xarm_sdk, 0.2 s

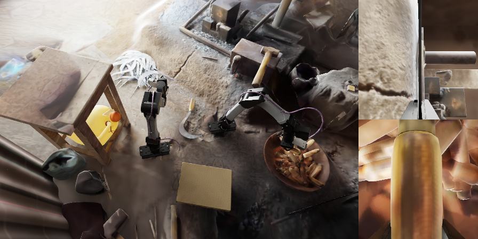R -333 -521 113, -30 -24 -92, -63 78 0, 31. L 440 31 200, 93 -36 -2, 2 -1 100, 2. Camera -560 301 1280, 49 -19 -85, -37 -93 0
right.set_servo_cartesian([-332.7, -521.4, 113.5, -179.8, -22.5, -141.0])
right.set_gripper_position(293)
left.set_servo_cartesian([439.5, 31.3, 200.2, 91.2, -0.1, 69.2])
left.set_gripper_position(19)

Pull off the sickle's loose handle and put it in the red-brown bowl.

right.set_servo_cartesian([-333.1, -522.1, 105.5, -179.9, -22.8, -140.9])
right.set_gripper_position(0)
left.set_servo_cartesian([439.6, 31.2, 200.4, 91.1, -0.1, 69.2])
left.set_gripper_position(0)
